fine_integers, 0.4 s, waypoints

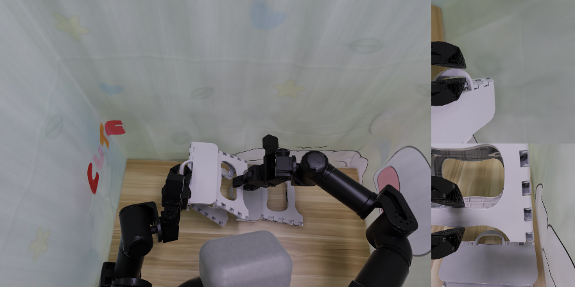R 419 -22 167, -1 48 -88, -3 -88 -48, 33. L 438 180 296, 88 -1 -47, -7 -99 -10, 14. Camera 65 39 1276, 43 3 -90, 5 -100 -1
41881,-2179,16733,-26437,338,245,3306,43789,17950,29607,-26489,1636,-15872,1400

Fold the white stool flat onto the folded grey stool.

42279,-8376,15745,-28197,492,451,0,44274,14083,26003,-26014,2056,-15371,0
